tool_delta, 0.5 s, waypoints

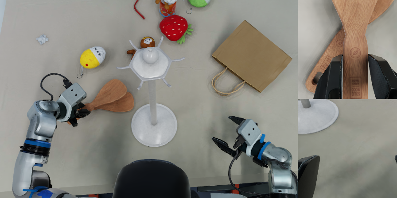R 208 799 252, -67 42 61, 66 -4 75, 82. L -214 814 325, 44 82 36, 66 -3 -75, 26. Camera 869, -2 91 40, 100 2 0

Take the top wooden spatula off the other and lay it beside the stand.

L465616470474509536474
